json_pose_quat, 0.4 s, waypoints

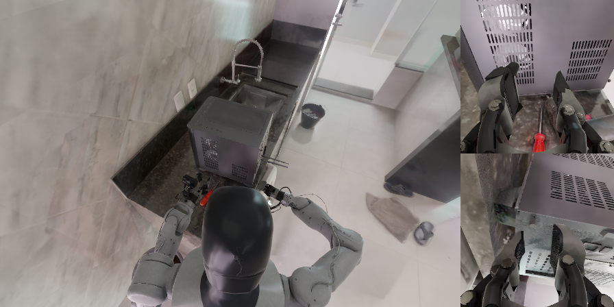R 525 -136 65, 44 90 -5, -16 13 98, 30. L 468 157 210, 92 -38 6, -38 -92 1, 36. Camera -68 -1 1101, 62 4 -79, 8 -100 1
{"right": {"position": [0.525, -0.136, 0.065], "rotation": [0.225, 0.091, 0.718, 0.653], "gripper": 0.030}, "left": {"position": [0.468, 0.157, 0.210], "rotation": [0.145, 0.675, -0.132, 0.712], "gripper": 0.036}}

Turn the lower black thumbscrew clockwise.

{"right": {"position": [0.524, -0.137, 0.056], "rotation": [0.235, 0.074, 0.722, 0.647]}}
